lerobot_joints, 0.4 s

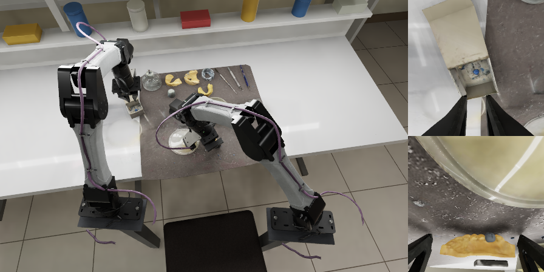R joints 53 142 111 -71 22 -63, 302 -8 17, 19 -37 -91, 88 48 -1, 89. L joints 1 124 100 -66 0 -11, 414 319 80, -1 0 -100, 21 -98 0, 20. Camera -176 5 872, 49 2 -87, 6 -100 1
{"right_j1.pos": 53.5, "right_j2.pos": 141.8, "right_j3.pos": 111.4, "right_j4.pos": -71.1, "right_j5.pos": 21.9, "right_j6.pos": -63.3, "right_grip.pos": 100, "left_j1.pos": 1.1, "left_j2.pos": 124.1, "left_j3.pos": 99.9, "left_j4.pos": -66.4, "left_j5.pos": 0.2, "left_j6.pos": -11.2, "left_grip.pos": 22}

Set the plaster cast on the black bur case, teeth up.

{"right_j1.pos": 53.5, "right_j2.pos": 141.8, "right_j3.pos": 111.4, "right_j4.pos": -71.2, "right_j5.pos": 21.9, "right_j6.pos": -63.3, "right_grip.pos": 70, "left_j1.pos": 1.1, "left_j2.pos": 124.1, "left_j3.pos": 99.9, "left_j4.pos": -66.4, "left_j5.pos": 0.2, "left_j6.pos": -11.2, "left_grip.pos": 23}
